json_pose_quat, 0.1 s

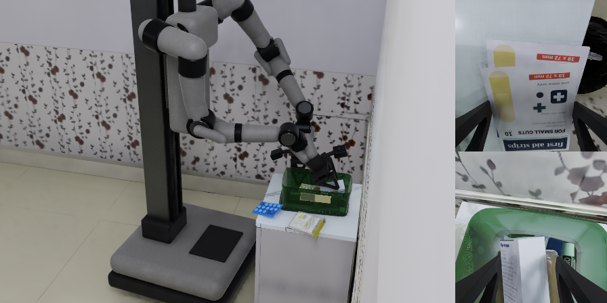R 563 -1 100, 62 30 -73, 31 -94 -12, 50. L 407 124 13, -1 -1 -100, -23 97 0, 75. Base. Camera 848 -1648 1091, -33 82 -47, 93 38 0
{"right": {"position": [0.563, -0.001, 0.100], "rotation": [0.116, -0.921, -0.126, -0.351], "gripper": 0.050}, "left": {"position": [0.407, 0.124, 0.013], "rotation": [0.004, 0.116, -0.993, 0.002], "gripper": 0.075}, "base": [0.000, 0.000, 0.000]}

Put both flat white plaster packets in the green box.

{"right": {"position": [0.565, -0.003, 0.129], "rotation": [0.115, -0.919, -0.140, -0.351], "gripper": 0.052}, "left": {"position": [0.404, 0.118, 0.026], "rotation": [0.000, 0.111, -0.994, 0.008], "gripper": 0.070}}
